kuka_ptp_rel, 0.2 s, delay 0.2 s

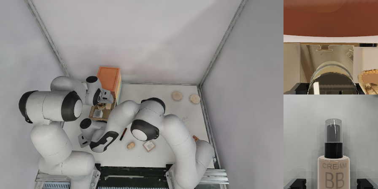R joints 51 44 19 -109 -22 147 -82, 209 270 29, -4 -1 -100, -51 86 1, 61. L joints -2 11 -3 -143 0 154 44, 464 255 127, -1 -1 -100, -8 -100 1, 54. Camera -165 -30 1181, 56 -2 -83, 0 -100 2

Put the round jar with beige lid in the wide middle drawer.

R: PTP_REL {A1 0.29, A2 -0.02, A3 -0.26, A4 0.02, A5 -0.30, A6 -0.11, A7 0.19}
R: GRIP(62.4)
L: PTP_REL {A1 -0.22, A2 -0.16, A3 0.40, A4 -0.46, A5 1.09, A6 0.92, A7 -0.47}
L: GRIP(49.6)
